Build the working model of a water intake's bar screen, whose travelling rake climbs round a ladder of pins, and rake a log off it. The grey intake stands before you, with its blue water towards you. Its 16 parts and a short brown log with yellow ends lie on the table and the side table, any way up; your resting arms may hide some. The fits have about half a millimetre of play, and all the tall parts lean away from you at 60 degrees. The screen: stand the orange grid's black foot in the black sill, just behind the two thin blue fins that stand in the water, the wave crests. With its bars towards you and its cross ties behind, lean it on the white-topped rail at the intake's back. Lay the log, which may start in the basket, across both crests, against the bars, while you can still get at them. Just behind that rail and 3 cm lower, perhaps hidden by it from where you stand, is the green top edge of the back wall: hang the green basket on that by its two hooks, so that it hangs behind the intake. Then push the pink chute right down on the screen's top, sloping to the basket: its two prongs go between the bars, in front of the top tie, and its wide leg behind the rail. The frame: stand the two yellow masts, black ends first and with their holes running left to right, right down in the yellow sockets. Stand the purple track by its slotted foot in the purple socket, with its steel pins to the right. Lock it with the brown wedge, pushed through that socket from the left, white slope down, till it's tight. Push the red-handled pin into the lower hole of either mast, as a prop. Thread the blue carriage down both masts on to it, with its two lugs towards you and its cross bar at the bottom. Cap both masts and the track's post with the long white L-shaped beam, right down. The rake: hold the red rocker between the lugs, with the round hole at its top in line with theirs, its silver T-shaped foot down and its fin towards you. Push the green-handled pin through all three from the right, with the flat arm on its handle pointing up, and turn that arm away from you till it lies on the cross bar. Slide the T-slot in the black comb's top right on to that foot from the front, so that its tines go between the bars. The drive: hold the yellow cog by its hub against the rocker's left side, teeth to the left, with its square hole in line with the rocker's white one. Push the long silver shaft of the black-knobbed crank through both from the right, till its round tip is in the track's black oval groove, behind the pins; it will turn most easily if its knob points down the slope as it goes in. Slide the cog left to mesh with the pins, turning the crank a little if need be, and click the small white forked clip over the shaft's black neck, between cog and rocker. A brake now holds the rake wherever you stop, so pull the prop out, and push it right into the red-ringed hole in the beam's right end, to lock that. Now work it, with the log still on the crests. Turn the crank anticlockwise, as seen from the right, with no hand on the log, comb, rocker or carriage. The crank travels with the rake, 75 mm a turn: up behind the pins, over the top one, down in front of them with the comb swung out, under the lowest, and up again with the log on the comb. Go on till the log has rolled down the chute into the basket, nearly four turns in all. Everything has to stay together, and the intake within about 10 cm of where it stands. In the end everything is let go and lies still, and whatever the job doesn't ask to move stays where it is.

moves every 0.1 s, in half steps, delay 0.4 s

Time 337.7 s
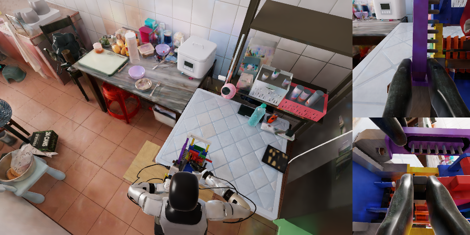C555 R527771362436523573522415547014e584747294 L508775366542502591591502458016e450756317

R506506503498504500490
R502502502
R500500500498502500490 L500500500
R498500500498500502490
hold
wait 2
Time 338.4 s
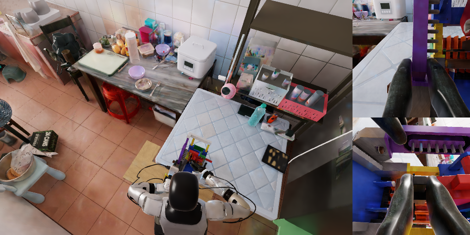C555 R527771362436524573523415547014e584747294 L508775366542502591591502458016e450756317

hold
R500500500498500500514 L500500500500500502514
R500500500500500500512 L500500500500500502514
R500498500500500500509 L498502500500498502510
R498494500 L490508503
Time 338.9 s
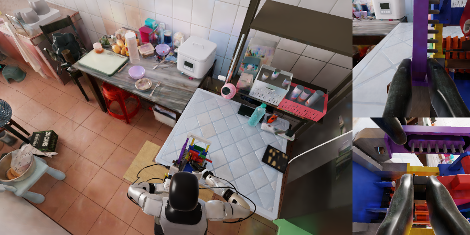C555 R527771362436523573523415547014e584747294 L508775366543502590590501457016e450756317

R498496498 L490508503
R498496498 L492506501
R498496500 L494504501
R505494491 L491502491
R512492483 L490500481
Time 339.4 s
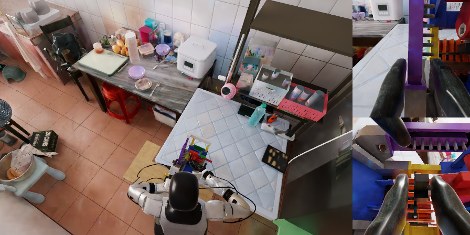C555 R527772362437525573523415548024e584747294 L509774366544501590590501456028e450756317

R518490476 L487500471
R518486476 L489498465
R522484474 L486496461
R523482472 L486496457
R514486481 L491498469498508502515
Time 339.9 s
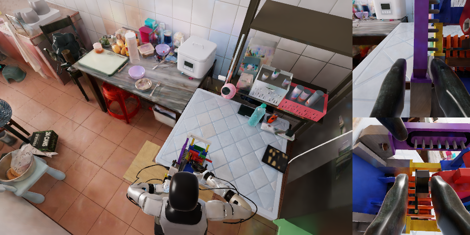C555 R529772360437525573522415548024e586745292 L507775364542502591591503458028e449756316

R505490491500502504500 L496500480495512509515
R515500491491514509509 L497506488488520519508
R532510481481526514509 L497514486481524528500
R544512478475534516505 L495520484477528532500
R544510480476536518500 L496522482477528532500
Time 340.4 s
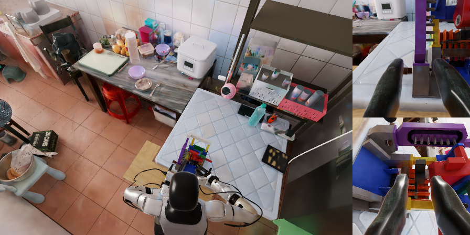C555 R533770355437525573522415548024e589740287 L503775358543502590590503457035e445754313

R542510480476536518500 L496522482477528532500
R542510480476536518500 L496522480477528532500
R544512478476534518500 L492522481475528532500
R544512478476534518500 L492524481475526534500
R544512478476534518500 L490524481477526534500
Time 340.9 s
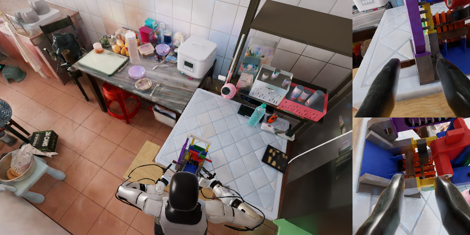C555 R540772350448530580539425553032e589736281 L501776357555520581579517442043e439743314

R542512476476536518500 L490524479477526534500
R544514476475536516500 L486524481477526534500
R544516476475536516500 L486522483477526534500
R544516476474534519500 L484520483477526534500
R544516474474534519500 L484520483477524534500
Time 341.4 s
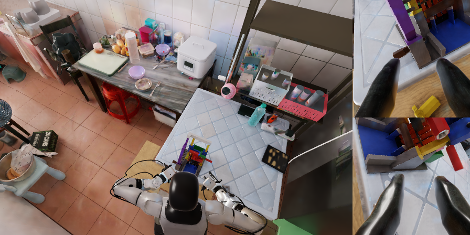C555 R551775344467541585565444552032e590730275 L499778354563548562557526422043e436731315

R544514474476534518500 L483518486477524536500
R542512476476536518500 L483518486479524536500
R542512476476536518500 L481518488479524536500
R542514476476536520500 L479520488479524536500
R544514474476536520500 L479516492479524536500
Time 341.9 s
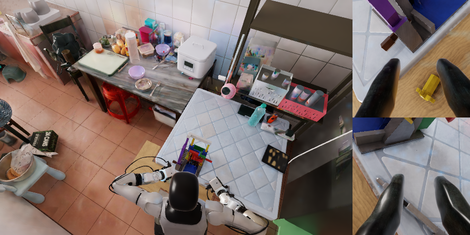C555 R561779338484555582583463541032e590724272 L497781352558571540532526409043e437726317

R546516476476536518500 L477516492481524536500
R548516475474534519500 L477516492481522536500e525504532
R548516473474534519500 L477516494483522536500
R546516474475534516500 L480510500487520533500
R540514478479530512500 L482506504489518529500
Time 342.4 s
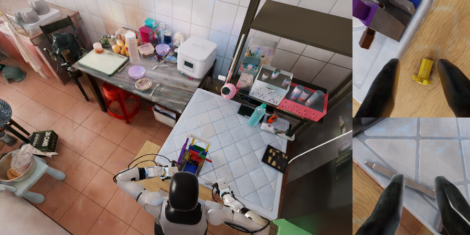C555 R570782332496568573596482522032e589718271 L495784349543589517505517402043e441724324

R534512481483524510500 L482508500488514525500
R525510484487516507500 L488504501493506515500
R521510486488512505500 L492500503499500506500
R521510484488512505500 L496498504
R522510482488514505500 L499498506
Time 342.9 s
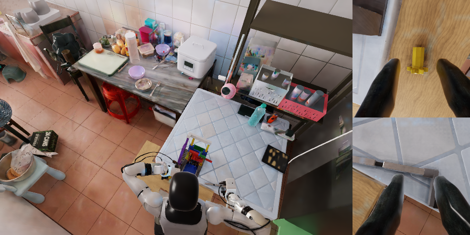C555 R578784328503579562600495502032e589714271 L493787347524597501486505401043e447724330

R523510484488514505500 L499498506
R523510484490514505500 L501498506
R523510484488514505500 L500498504
R517506486492510503500 L500498504
R513506489494506501500
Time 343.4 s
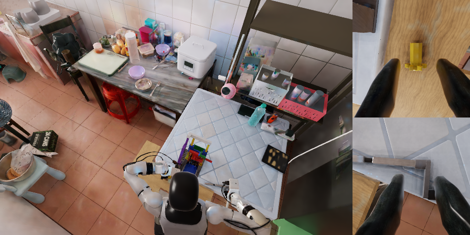C555 R581786325504584554600501492032e589713271 L491788347518598497482501402043e449724331

R509504493
R509504493
R509504491
R509504493
R508504495
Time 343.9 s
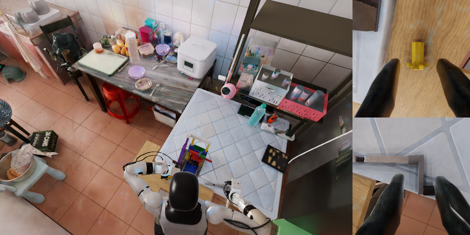C555 R583786324505586551599503486032e589712271 L491787347518598498483501402043e449723332

R504502496
R502502496
hold
hold
hold
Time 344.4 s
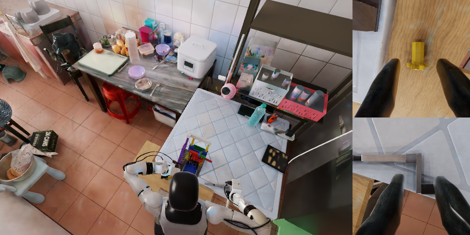C555 R584787323505587550599503485032e588712271 L491787347518598498483501402043e449723332

R501514506500500498485 L504514500498502500487
R501528514502500498485 L508530499498502502487
R503534516500502498491 L506538497498502502492
R506536503 L502536500
R508534495494504499500 L500528502
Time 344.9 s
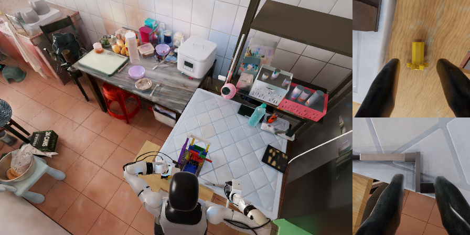C555 R584787323505587549599503485032e588712271 L491787347518598498483501402043e449723332

R505530493494502499500 L500524502
R505524491494500499500 L500518502
R503516494 L500514500
R504508496 L498510500
R502504498 L498506500
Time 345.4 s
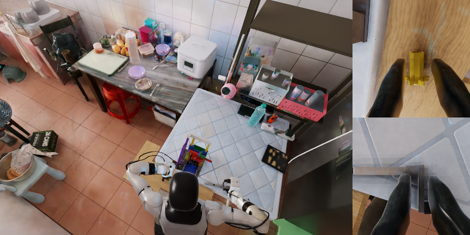C555 R584792328505586552599503484018e590717276 L493794347517598496482499402030e451728333

R502504496498498498483 L498504498500500500470
R501504494498498498483 L498504498500500502470
R501502494498500498494 L498504498500500502484
R501502494498500498494 L498504498500500502484
R502502496498500498494 L498504498500500500484
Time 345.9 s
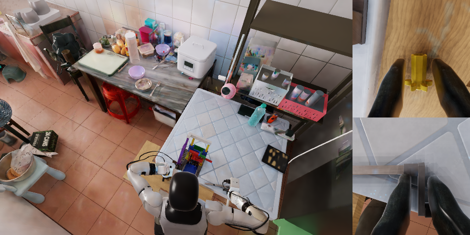C555 R584794328505586550599504484012e591720276 L493796347517598496482500402023e452729333

R504502496 L498502498
R504502496
hold
hold
R500492498 L498494498
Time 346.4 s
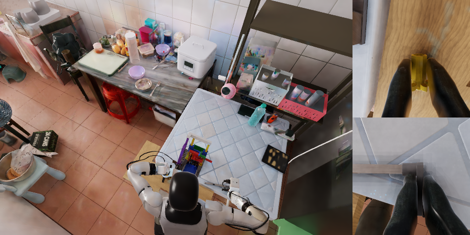C555 R584794328505586551599503485007e591719276 L493796347517598496482500402017e452729333

R500484498 L498486498
R496464500e496468496 L498466498
R493446513e493464489 L502448500
R492450527510500503494 L504460498
R490460543516496502494 L504480496
R491478535514498503494 L502492496
R492488521508500503494 L502492500
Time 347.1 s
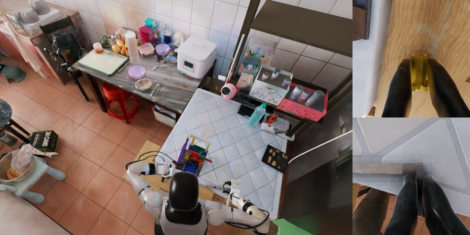C555 R586793323508589544599500484007e590716276 L492793348517599498482501402017e451727333

R494490517508500503494 L502494500
R493492515507500505494 L504494500
R495492513506500503494 L502494500
R497494510 L502496500
R501496508
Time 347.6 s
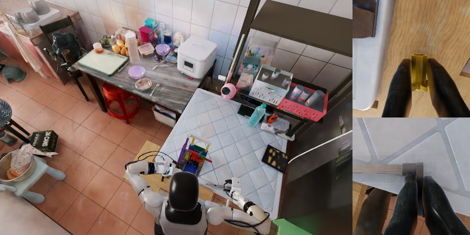C555 R586789325508588547599500485007e590713275 L492790347517599497482500402017e450725333

hold
hold
hold
hold
R499492508516504497494 L513476507512504495490
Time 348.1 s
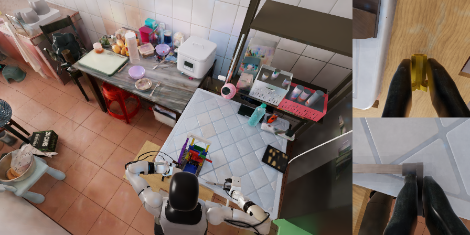C555 R585788327507587549599501485007e590713275 L493789347517598497482500402017e450725333

R498484516529510491494 L523452512521508490490
R494476525541510486494 L534434519531512485490
R492474527543508486494 L538430521533512483490
R494484517527504489494 L527454513523508488490
R493484515527504489494 L527462513523508488490
R494480517533506489494 L532464519529510485490
R492474523543508486494 L540458524535512483490
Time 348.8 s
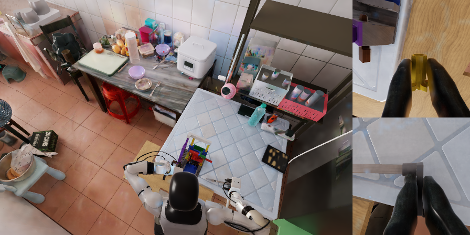C555 R585785330514576563598501478007e589717270 L497780350523597509477514404017e450722332

R490474523543508484494 L543458526537514483490
R490474521541508484494 L545456528539514482490
R492476519541508484494 L547456528540514480490
R492474519543508484494 L549456528540514480490
R492472521542508482494 L547456528538514480490
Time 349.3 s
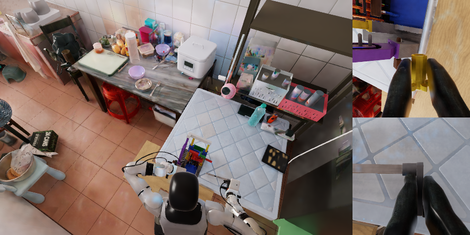C555 R584780335524555580596501471007e586728264 L504771352535590525472535411017e450720332

R490472521542508482494 L547464526538514480490
R488472521541508482494 L545472526538514480490
R487480511527506487494 L528486517527510487490
R481486510517502490494 L524496518523508490490
R477488510513500493494 L524502518523508490490
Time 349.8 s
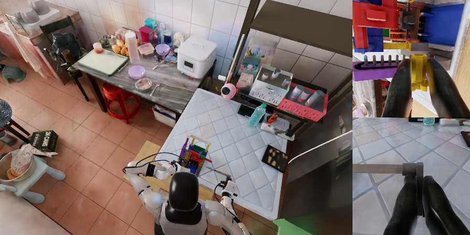C555 R583775341536524590593503462007e579742260 L514762358550575544471562427017e451720333

R477488512514500495494 L524506518523508490490
R481490508510500495494 L516502517519504492490
R486492503506500497494 L511502515514502495490
R490494501 L511504515510502495490
R492496501 L511506515510502495490
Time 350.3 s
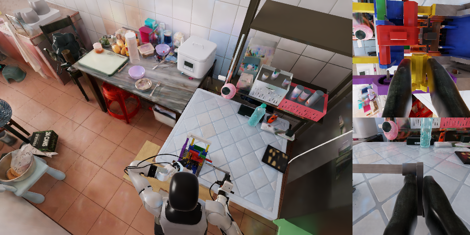C555 R581772344542505591591503458007e573751262 L521760361561560552472577443017e453723335

R492496501 L511506515510502495490
R492494501 L511506515510502495490
R490494501 L507502511508502497490
R492494501 L505500508
R494496501 L502498504
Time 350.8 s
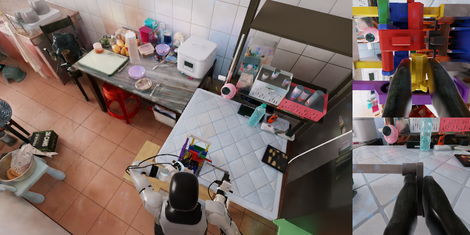C555 R580772345543502590590503457007e572753263 L524762363564554555474582450017e455726336

L502498504
L500498502
hold
hold
hold
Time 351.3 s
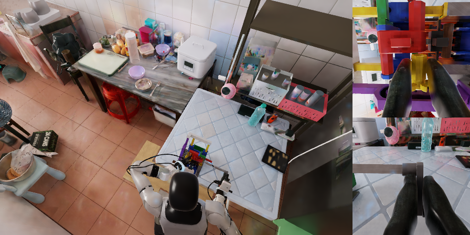C555 R579771345542501591591503458007e572753263 L525763365565552556474584452017e455727336

hold
R500500500502498496494
R498498502501498494494
R498500502501498494494
R496500504501498494494
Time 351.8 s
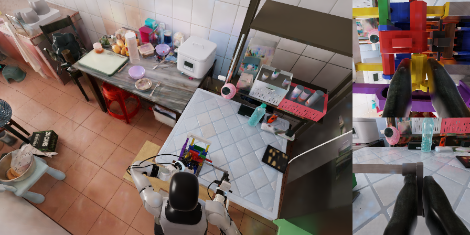C555 R579771345542501591591504458007e571753263 L525762365565551557475585453017e455727336

hold
hold
hold
hold
hold
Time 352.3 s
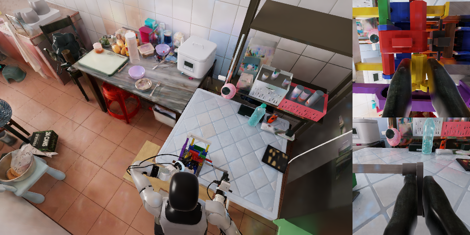C555 R579771346541498591591501459007e571754263 L525762365565551557475585453017e455727336

R498500500
R494500501502500502494
R492498503
R492498505
R492500505
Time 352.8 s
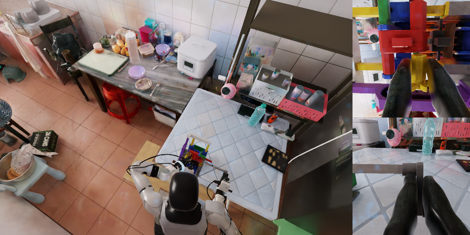C555 R579771346541498591591500459007e571754263 L525762365565551557475585453017e455727336

R492500503
R490500503
R490498503
R488498505
R488500505
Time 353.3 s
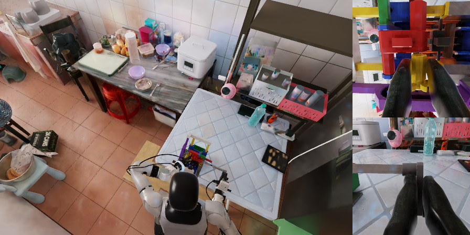C555 R577771347541497591591501459007e571755264 L525762365565551557475585453017e455727336

R488500505
R488500505
R488498505
R486498505
R486498505
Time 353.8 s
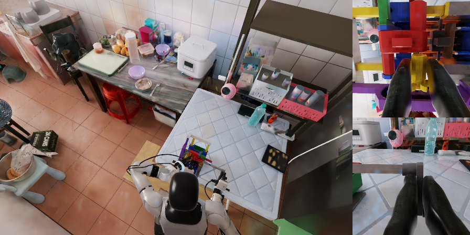C555 R575771347541497591591501459007e570756265 L525762365565551557475585453017e455727336

R486498505
R490500503
R494500503
hold
hold
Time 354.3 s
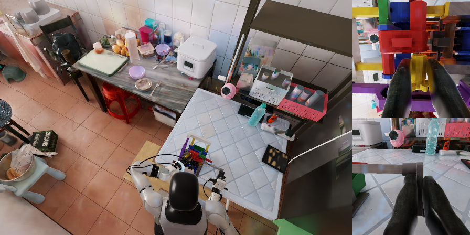C555 R573771348541497591591501459007e569757266 L525762365565551557475585453017e455727336

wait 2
R492498501 L500500502502492502490
R488498501498502500494 L498500502506484503490
R484498503 L496500502507478505490
R483500508 L492498505509476507490
R483500508 L495500511507482505490
R485500507 L495502514504486504490
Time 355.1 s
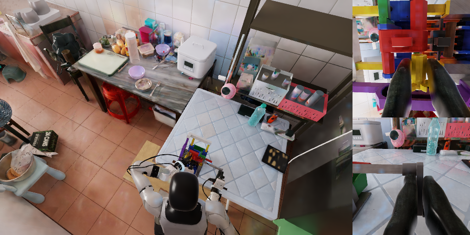C555 R572770349541498591591501459007e568758266 L525763365563550559475585454017e456728336

R484500505 L499504514502492502490
R484500505 L503506512
R482500506 L505504508
R483500508 L508504503
R483500508 L510504503500504498490
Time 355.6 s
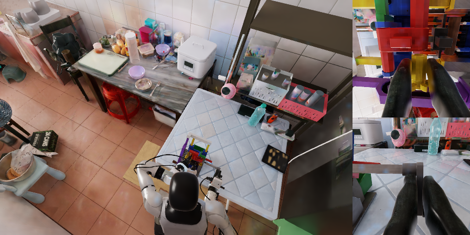C555 R568770350542498591591501458007e567759267 L525763365554550568478586455017e463732339

R483500508 L511506507498508496490
R488500503 L509506511497514494490
R494500501 L511506513497518492490
L511504507497514494490
L511504507497514494490
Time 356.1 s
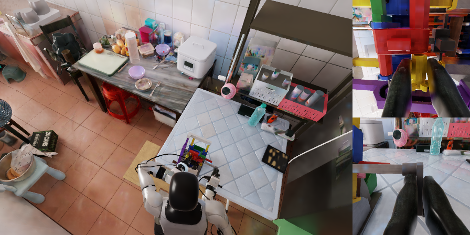C555 R565770352542498591591501458007e565761269 L526764367554550568478586454017e464732339

L509502509497514492490
L509502509497514492490
L509500509498510496490
L505502506
L504500504
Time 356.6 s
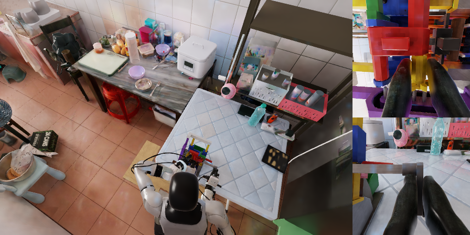C555 R564770352542498591591501458007e564761270 L527766369562549561478586454017e459730337

L502496502
L502496502
L502496502
L502496502
L502496502
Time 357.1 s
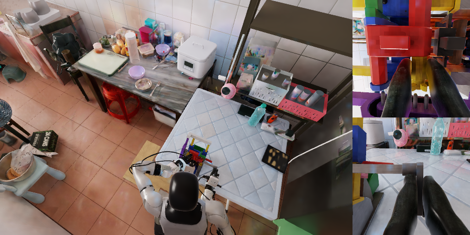C555 R564770352542498591591501458007e564761270 L527767371566548557478586454017e458730337

hold
hold
hold
hold
R498500500
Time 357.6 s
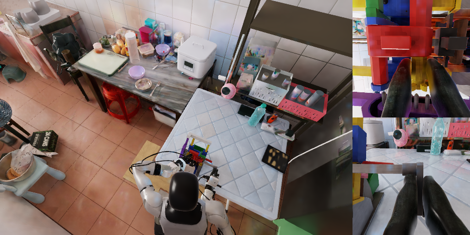C555 R564770352542498591591501458007e564761270 L527766371566548557478586454017e458730337

R496498500498500500494 L502500498
R494498503
R492498505
R490500505
R490500505
R490500505
R490500505
R490500505
R490500505
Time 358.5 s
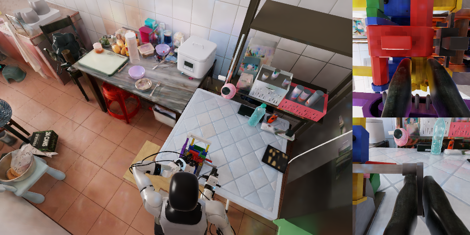C555 R563770353542499591591500458007e564762270 L527766371566548558478586454017e458730337

R492500505
R496500504
hold
hold
hold
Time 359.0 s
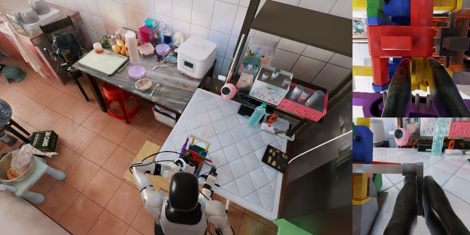C555 R561770353542499591591500458007e563762271 L527766371566548558478586454017e458730337

hold
hold
R496500500
R494500503500498500494
R492498503
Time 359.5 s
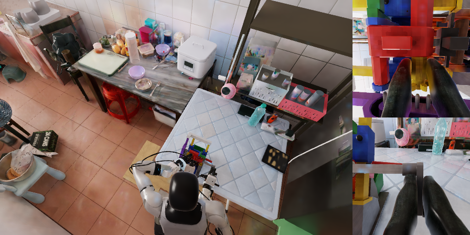C555 R561770354542499591591501458007e563763271 L527766371566548558478586454017e458730337

R492498503
R492498503496498500494
R492498501492500503494
R492500503500500500494
R492502505510498497494
R492502505506498499494
R492500501496498502494
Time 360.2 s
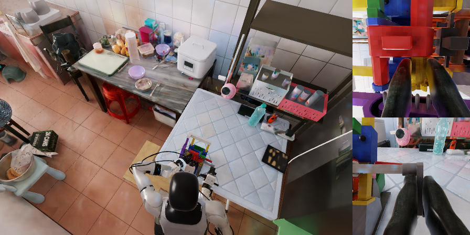C555 R560770354542500591591500458007e563763272 L528766371566548558478586454017e458730337

R490500501494498503494
R490500503498500502494
R490500503
R492500503
R494500503
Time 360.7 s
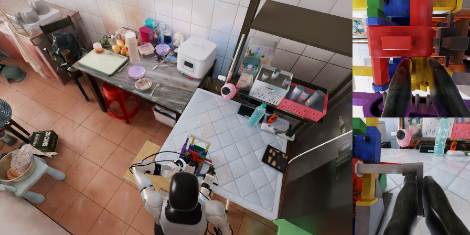C555 R559770355542498591591500458007e562764272 L528766371566548558478586454017e458730337

R494500503
R494500503
R494500503
R494498503
R494500503
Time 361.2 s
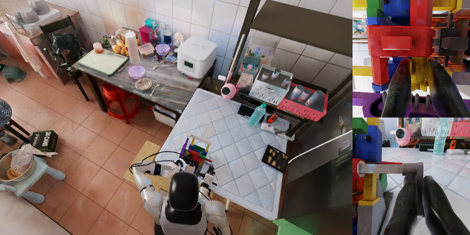C555 R558770355543499590590500457007e561764273 L527766371566548558478586454017e458730337

R496500500
hold
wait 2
R498500500496498502494 L500500502494498503490
R498500500492498505494 L500498502488498505490
R498502500487498507494 L498498504485498507490
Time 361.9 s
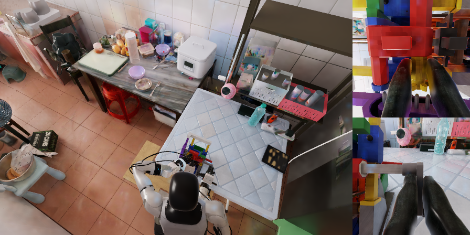C555 R558770355542499591591500458007e561764273 L527766371566548558478586454017e458729337

R500502498485500507494 L498498504483498508490
R498502500488500505494 L495498507488498505490
R496502500494500505494 L493498507
R494502503 L493498507
R492502503 L491498509
R492502505 L489498509
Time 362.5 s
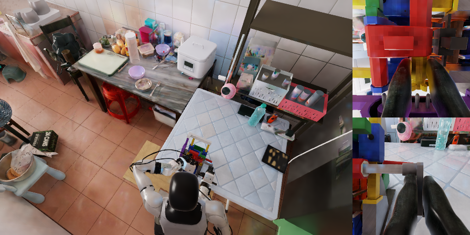C555 R557770355541506591591500458007e561764273 L527767371564556553474580446017e458727337

R494502503 L487498511
R494502503 L485498513
R496500502 L483498516
R496500504 L483498516504496502490
R496500504 L483500516504496502490
